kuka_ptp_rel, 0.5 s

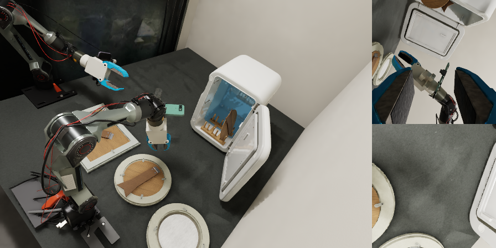R joints 1 83 -65 7 54 87, 339 -250 118, 32 5 -94, 85 -45 27, 26. L joints 52 65 -20 51 -54 -15, 277 60 228, 54 -84 -1, 36 22 91, 49. Camera -44 -707 863, 52 50 -69, 83 -50 27

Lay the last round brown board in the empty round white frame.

R: PTP_REL {A1 -1.02, A2 -2.34, A3 12.26, A4 -9.14, A5 -28.20, A6 11.63}
R: GRIP(24.9)
L: GRIP(49.7)
